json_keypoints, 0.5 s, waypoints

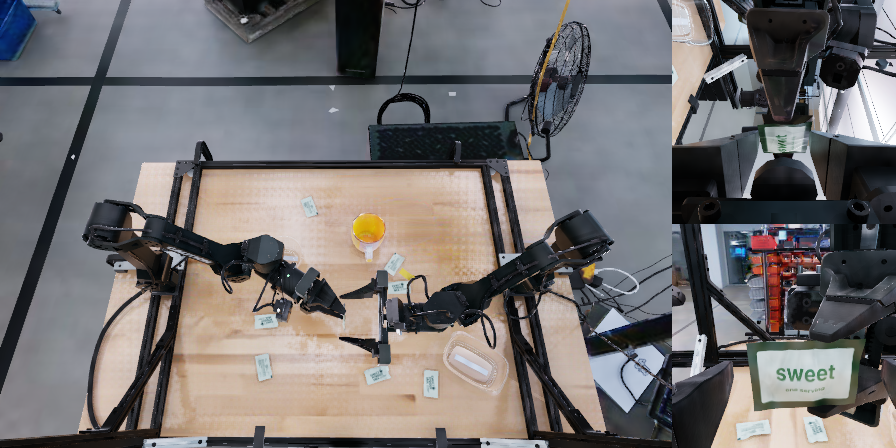R -132 -6 236, 1 100 -2, 100 -1 1, 77. L -122 6 238, -54 -84 -4, -1 -3 100, 37. Camera -301 6 1049, 42 1 -91, 1 -100 -1
{"right": {"points": [-133.3, -125.7, 239.0, -180.0, -5.1, 235.6, -83.4, -6.4, 236.9]}, "left": {"points": [-57.2, 106.6, 242.0, -122.6, 4.8, 266.1, -121.8, 6.8, 209.2]}}

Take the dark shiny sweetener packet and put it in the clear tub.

{"right": {"points": [-135.0, -123.7, 239.0, -162.0, -3.4, 235.7, -105.4, -4.0, 236.8]}, "left": {"points": [-57.9, 107.1, 241.5, -122.5, 5.1, 261.0, -121.9, 6.5, 214.4]}}
